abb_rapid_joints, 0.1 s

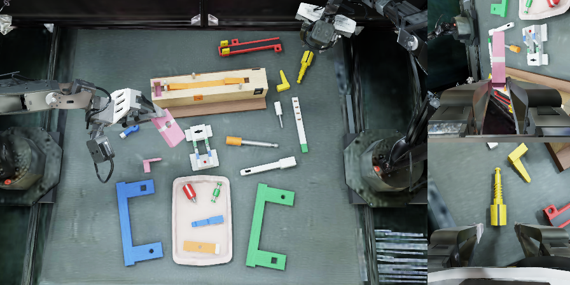R joints -72 24 8 14 74 -145, 341 -303 53, -31 13 -94, 38 92 0, 43. L joints 19 -23 44 -38 24 138, 75 94 228, -2 -79 -61, 1 61 -79, 16. Camera -180 -17 993, 25 -1 -97, 1 -100 1
T_ROB_R: MoveAbsJ [-71.7,23.5,8.0,14.5,73.7,-144.6], vmax, fine, tool0;
T_ROB_R: g_MoveTo 43.2;
T_ROB_L: MoveAbsJ [18.6,-23.0,43.6,-38.2,24.0,137.6], vmax, fine, tool0;
T_ROB_L: g_MoveTo 15.7;

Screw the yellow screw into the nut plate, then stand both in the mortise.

T_ROB_R: MoveAbsJ [-71.5,24.6,9.7,15.1,71.4,-145.8], vmax, fine, tool0;
T_ROB_R: g_MoveTo 43.4;
T_ROB_L: MoveAbsJ [18.6,-22.6,43.4,-38.0,23.6,137.1], vmax, fine, tool0;
T_ROB_L: g_MoveTo 0.0;
